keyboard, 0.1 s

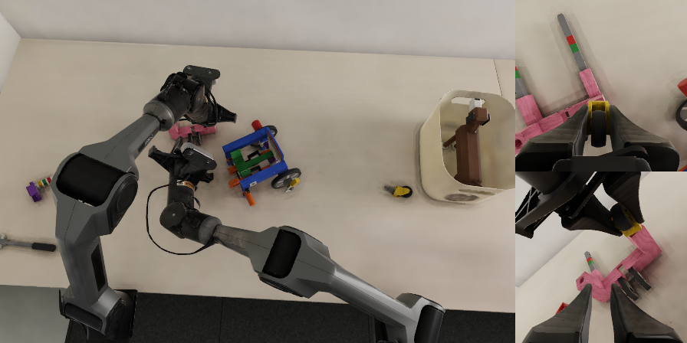R -177 806 393, -10 32 94, 74 66 -15, 16. L -120 794 462, 6 95 32, 97 2 -24, 19. Camera 878, 0 93 37, 100 0 0

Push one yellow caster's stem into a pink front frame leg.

R> x1 L> f3 x19
